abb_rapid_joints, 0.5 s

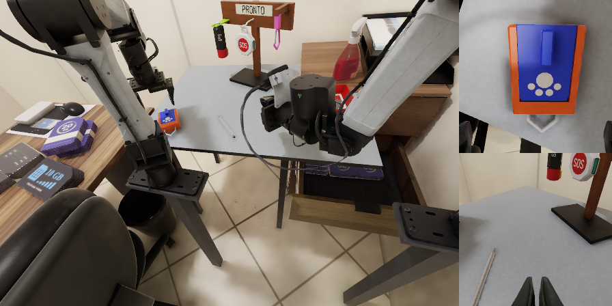R joints 70 111 36 65 28 2, 227 90 117, 74 66 -16, 67 -74 6, 7. L joints 29 88 58 -59 0 -3, 226 436 85, 2 2 -100, 53 -85 -1, 93. Camera -241 4 438, 62 29 -73, 28 -95 -14
T_ROB_R: MoveAbsJ [70.4,110.8,35.6,64.6,28.1,1.6], vmax, fine, tool0;
T_ROB_R: g_MoveTo 7.1;
T_ROB_L: MoveAbsJ [28.9,87.7,58.2,-58.9,-0.4,-3.1], vmax, fine, tool0;
T_ROB_L: g_MoveTo 92.5;

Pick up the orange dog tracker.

T_ROB_R: g_MoveTo 6.8;
T_ROB_L: MoveAbsJ [29.2,90.4,55.6,-55.6,-0.1,-3.3], vmax, fine, tool0;
T_ROB_L: g_MoveTo 91.5;
